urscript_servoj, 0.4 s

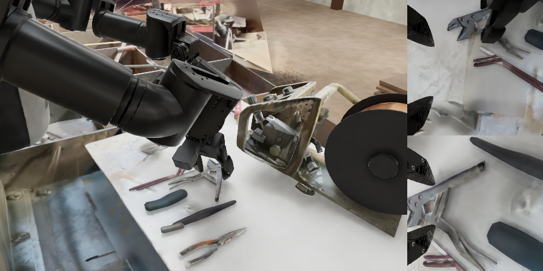R joints -61 -19 79 -72 88 -58 35, 478 -30 9, 24 16 -96, -58 82 -1, 69. L joints -63 35 -77 -85 -26 -5 -81, 477 122 94, 0 -2 -100, -57 82 -2, 84. Camera 66 -740 641, 40 75 -52, 88 -47 0
servoj([-1.0713, -0.3380, 1.3723, -1.2572, 1.5321, -1.0172, 0.6039]) # right
rq_move(66) # right
servoj([-1.0977, 0.6085, -1.3468, -1.4762, -0.4610, -0.0880, -1.4133]) # left
rq_move(24) # left

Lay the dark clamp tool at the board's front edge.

servoj([-1.1062, -0.3724, 1.3127, -1.3366, 1.4136, -1.0841, 0.7160]) # right
rq_move(180) # right
rq_move(22) # left
